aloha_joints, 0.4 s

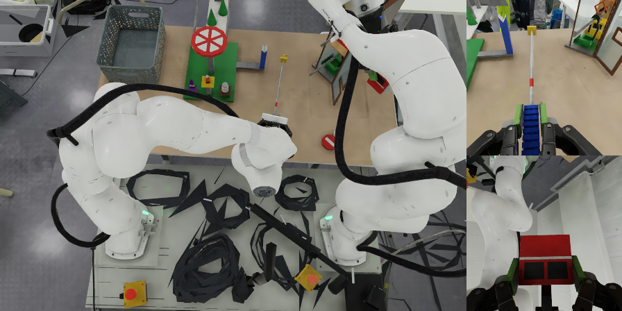R joints -17 -4 38 -87 -19 39 -28, 307 -367 433, -58 -46 -67, 62 -78 0, 63. L joints -45 15 -31 -129 98 116 -137, 335 -120 94, 91 -14 -38, -15 -99 0, 21. Camera -239 24 1178, 37 0 -93, 3 -100 1
[-0.792, 0.265, -0.535, -2.247, 1.712, 2.026, -2.394, 0.26, -0.292, -0.073, 0.658, -1.522, -0.337, 0.674, -0.490, 0.77]

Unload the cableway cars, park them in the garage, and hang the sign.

[-0.784, 0.226, -0.540, -2.250, 1.679, 2.043, -2.359, 0.00, -0.292, -0.073, 0.658, -1.522, -0.337, 0.674, -0.490, 0.27]
